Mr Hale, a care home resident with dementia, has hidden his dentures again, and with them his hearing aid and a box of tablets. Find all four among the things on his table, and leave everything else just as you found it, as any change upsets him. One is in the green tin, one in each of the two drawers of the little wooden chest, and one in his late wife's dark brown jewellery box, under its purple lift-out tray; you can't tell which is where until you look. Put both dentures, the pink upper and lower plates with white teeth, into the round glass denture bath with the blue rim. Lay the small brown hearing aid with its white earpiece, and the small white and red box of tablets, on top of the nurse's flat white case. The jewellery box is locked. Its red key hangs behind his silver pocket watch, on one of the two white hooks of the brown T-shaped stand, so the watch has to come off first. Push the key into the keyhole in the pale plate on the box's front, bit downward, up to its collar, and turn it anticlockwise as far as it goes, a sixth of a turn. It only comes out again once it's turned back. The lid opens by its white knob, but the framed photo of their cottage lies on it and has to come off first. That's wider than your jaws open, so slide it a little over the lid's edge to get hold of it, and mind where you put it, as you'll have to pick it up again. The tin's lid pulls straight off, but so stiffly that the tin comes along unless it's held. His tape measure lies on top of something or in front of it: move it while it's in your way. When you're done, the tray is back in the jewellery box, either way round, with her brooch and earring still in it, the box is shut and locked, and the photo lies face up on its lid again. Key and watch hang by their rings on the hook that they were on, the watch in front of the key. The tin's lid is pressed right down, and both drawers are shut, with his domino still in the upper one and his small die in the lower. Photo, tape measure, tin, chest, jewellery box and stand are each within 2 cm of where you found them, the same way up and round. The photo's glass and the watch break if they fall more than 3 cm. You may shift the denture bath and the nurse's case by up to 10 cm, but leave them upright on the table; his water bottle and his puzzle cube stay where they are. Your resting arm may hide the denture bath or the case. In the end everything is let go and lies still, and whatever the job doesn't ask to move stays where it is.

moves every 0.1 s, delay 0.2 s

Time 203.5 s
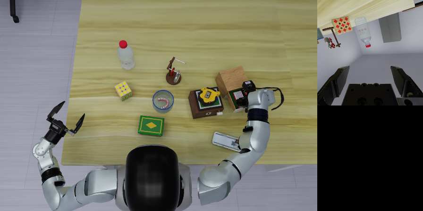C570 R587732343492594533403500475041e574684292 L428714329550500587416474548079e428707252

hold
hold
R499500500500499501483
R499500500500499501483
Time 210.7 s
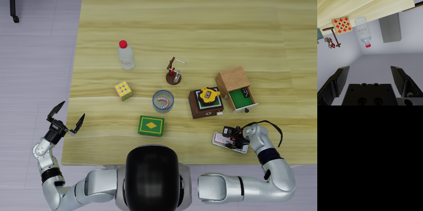C570 R570741306466594511469500405043e586678261 L428714329550500587416474548079e428707252

hold
R501493500
R501487500
R501483500
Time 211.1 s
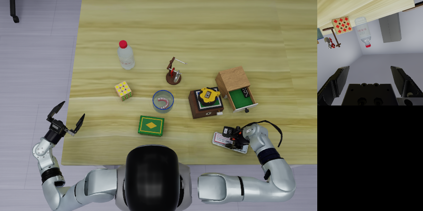C570 R570741306467594510469500405043e586677261 L428714329550500587416474548079e428707252

R499483500
R500485506502501502460
R502487511504501502460
R506480528511503504471
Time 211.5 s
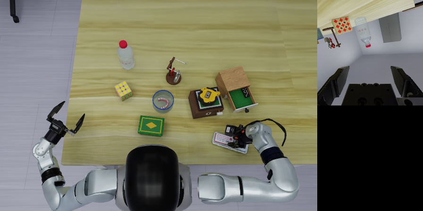C570 R571735306468594511469501405030e586673261 L428714329550500587416474548079e428707252

R509471542518506506491
R503464555525512513500
R497462558527517518500
R495467552526522522500
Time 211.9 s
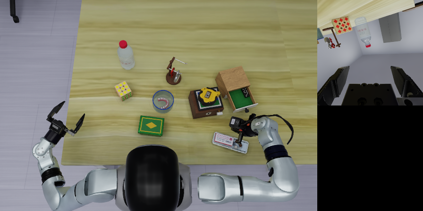C570 R573728316465590526464513408000e586673262 L428714329550500587416474548079e428707252

R496473543522525523500
R503482530517527523500
R508486523514529523500
R517494511510531522500
